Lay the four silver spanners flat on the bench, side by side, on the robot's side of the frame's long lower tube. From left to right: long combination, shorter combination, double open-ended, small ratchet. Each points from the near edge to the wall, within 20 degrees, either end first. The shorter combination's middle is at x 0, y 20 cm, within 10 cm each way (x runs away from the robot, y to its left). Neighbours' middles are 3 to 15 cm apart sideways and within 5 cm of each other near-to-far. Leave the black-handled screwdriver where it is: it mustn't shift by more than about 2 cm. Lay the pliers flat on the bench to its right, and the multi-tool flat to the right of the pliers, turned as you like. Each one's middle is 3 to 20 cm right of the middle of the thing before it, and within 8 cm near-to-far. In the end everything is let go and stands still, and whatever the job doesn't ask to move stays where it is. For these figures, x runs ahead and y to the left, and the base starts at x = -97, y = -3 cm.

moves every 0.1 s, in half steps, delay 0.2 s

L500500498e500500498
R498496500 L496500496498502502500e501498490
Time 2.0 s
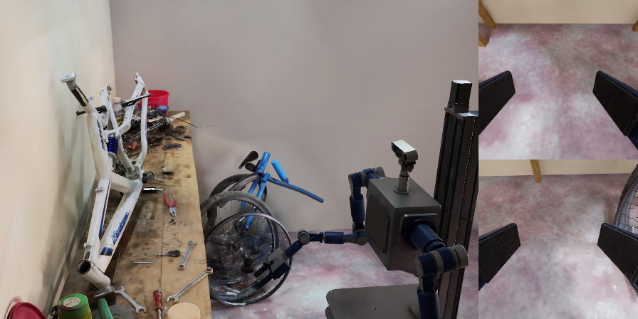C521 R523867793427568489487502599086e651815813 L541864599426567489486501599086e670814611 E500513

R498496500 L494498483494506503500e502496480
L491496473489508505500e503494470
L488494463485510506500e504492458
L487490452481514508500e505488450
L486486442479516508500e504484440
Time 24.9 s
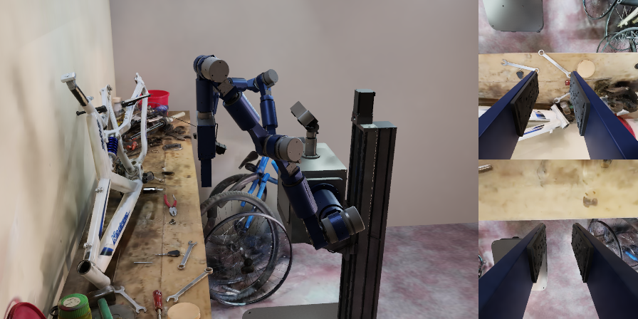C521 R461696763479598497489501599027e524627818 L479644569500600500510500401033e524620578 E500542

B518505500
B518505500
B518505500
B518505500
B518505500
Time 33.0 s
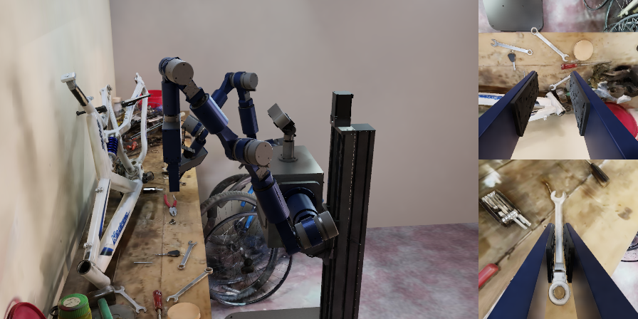C521 R436712743457577548566491574008e499611754 L460644561500600500510500401033e504620570 E500542

hold
R490494463498490502493e503498488
R472482364493462505493e514498447
R470478249491432507493e527502400
R504488175491414505493e534514371
R554508164494410501493e536526367
R582526217496422500493e534532389
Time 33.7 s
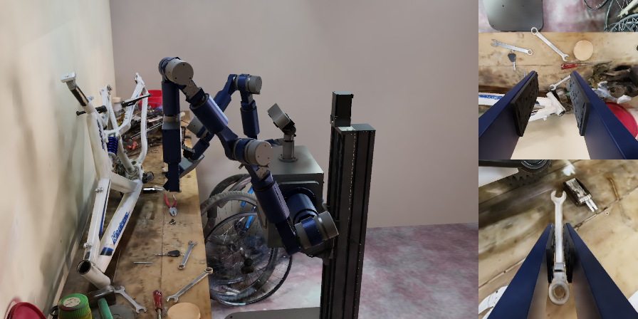C521 R432709706441577525536497593008e502612742 L460644562500600500510500401033e504620570 E500542

R569526324498450498493e521524430
R529510435498482500493e509510475
R505502490
hold
hold
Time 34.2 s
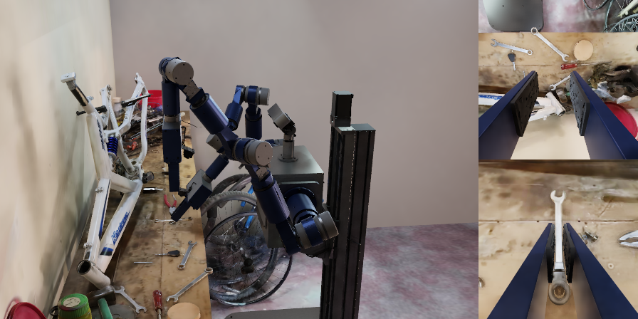C521 R445713656437577492489501599008e508617721 L460644561500600500510500401033e504620570 E500542

hold
R494510499
R486518499
R482522498
R482522498e516506480
R482522498e520506478
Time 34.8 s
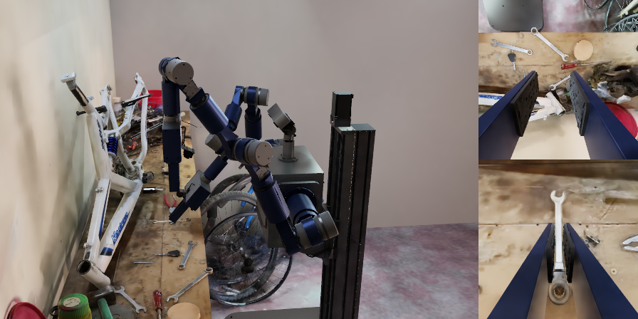C521 R443714655436577492489501599008e507618720 L460644561500600500510500401033e504620570 E500542

R484516500
R494514501
R500512500
R500508500
R500506500e517500490
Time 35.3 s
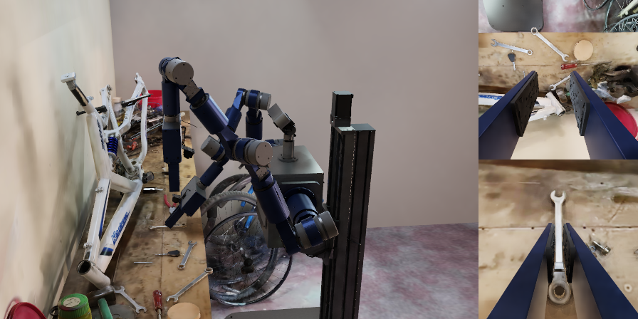C521 R440719655436576492489501599008e509620717 L460644561500600500510500401033e504620570 E500542

R500502500500500498514e517498492
R498500500500500500512
hold
hold
hold
